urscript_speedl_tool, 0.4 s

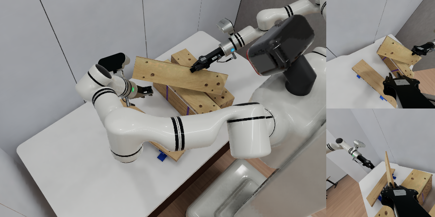R 117 761 716, -85 43 -32, -9 46 88, 8. L -64 752 581, 33 81 49, 92 -38 1, 23. Camera 1032, 0 82 57, 100 0 0

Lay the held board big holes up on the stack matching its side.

speedl(in_tool([-0.032, 0.024, -0.026, -0.29, 0.62, 1.10]), a=5) # right
rq_move(255) # right
speedl(in_tool([-0.058, -0.052, 0.162, -0.01, 0.42, -1.21]), a=5) # left
rq_move(153) # left
